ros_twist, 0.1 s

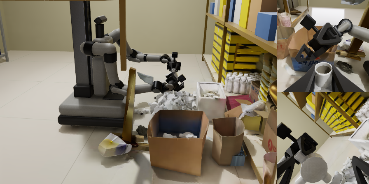R 544 -22 345, 43 87 23, 66 -12 -74, 89. L 509 67 375, -3 -99 -15, -100 2 3, 23. Camera 462 -1811 885, -11 93 -34, 99 11 0

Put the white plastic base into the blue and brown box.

right_twist: {linear: {x: -0.012, y: 0.022, z: 0.010}, angular: {x: 0.08, y: -0.06, z: 0.08}}
right_gripper: {position: 0.090}
left_twist: {linear: {x: 0.020, y: 0.007, z: 0.028}, angular: {x: -0.12, y: -0.02, z: 0.02}}
left_gripper: {position: 0.000}
